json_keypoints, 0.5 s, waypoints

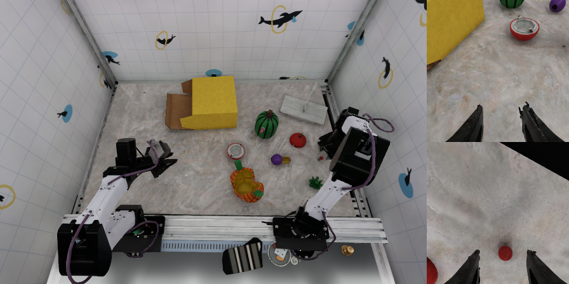R 303 -456 36, 3 -1 -100, -90 -44 -2, 39. L 233 181 131, 46 -73 -50, -84 -54 1, 32. Camera -165 -14 946, 50 4 -87, 2 -100 -3
{"right": {"points": [298.8, -454.3, 155.7, 329.4, -442.6, 36.4, 276.1, -468.8, 35.0]}, "left": {"points": [177.7, 268.7, 190.8, 211.4, 166.6, 131.5, 255.2, 194.5, 131.0]}}

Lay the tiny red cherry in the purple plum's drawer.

{"right": {"points": [299.1, -452.5, 137.6, 325.1, -438.6, 17.4, 270.5, -464.2, 17.8]}, "left": {"points": [177.7, 268.6, 191.0, 211.3, 166.4, 131.8, 255.0, 194.3, 131.2]}}
